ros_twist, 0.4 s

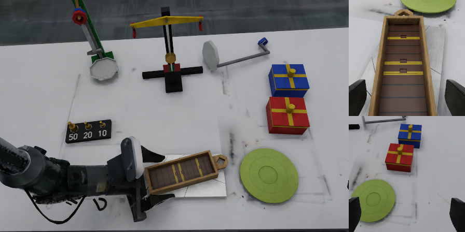R 104 -283 212, 80 3 -59, 2 -100 -3, 97. L 187 55 39, 18 -80 -58, -97 -22 1, 83. Camera 17 -2 569, 52 5 -85, -2 -100 -7

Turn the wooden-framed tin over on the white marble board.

right_twist: {linear: {x: 0.000, y: 0.000, z: 0.000}, angular: {x: 0.00, y: 0.00, z: 0.00}}
right_gripper: {position: 0.097}
left_twist: {linear: {x: 0.004, y: -0.020, z: -0.014}, angular: {x: 0.01, y: -0.01, z: -0.01}}
left_gripper: {position: 0.081}
